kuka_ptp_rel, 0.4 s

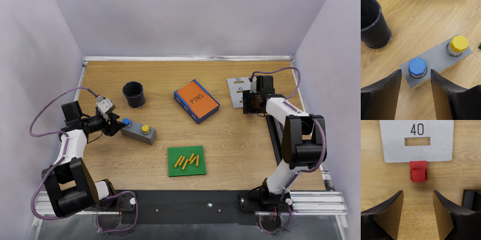R joints 2 99 61 -17 -1 -2, 401 -288 53, 57 4 -82, 7 -100 0, 45. L joints 21 72 38 -17 61 47, 299 273 135, 59 -71 -39, -77 -64 0, 43. Camera -172 17 979, 49 1 -87, 0 -100 -1

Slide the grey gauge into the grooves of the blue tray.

R: PTP_REL {A1 0.09, A2 0.08, A3 0.04, A4 0.06, A5 0.06, A6 0.07}
R: GRIP(46.1)
L: PTP_REL {A1 0.00, A2 -0.02, A3 0.00, A4 -0.19, A5 -0.05, A6 0.00}
L: GRIP(43.7)
